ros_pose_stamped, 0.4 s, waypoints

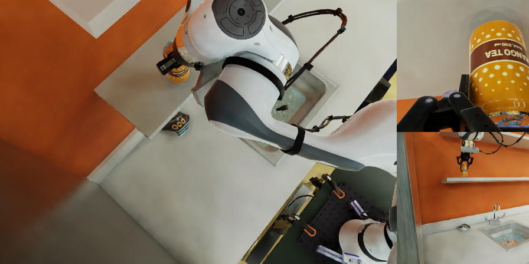R 744 106 597, 46 -5 -89, 15 99 3, 58. Camera 450 356 1224, 21 -23 -95, -75 -66 0
pose: {position: {x: 0.7440, y: 0.1058, z: 0.5973}, orientation: {x: 0.078, y: 0.969, z: -0.005, w: 0.236}}
gripper: {position: 0.0582}

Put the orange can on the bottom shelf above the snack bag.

pose: {position: {x: 0.7571, y: 0.1030, z: 0.6006}, orientation: {x: 0.085, y: 0.967, z: -0.025, w: 0.238}}
gripper: {position: 0.0184}
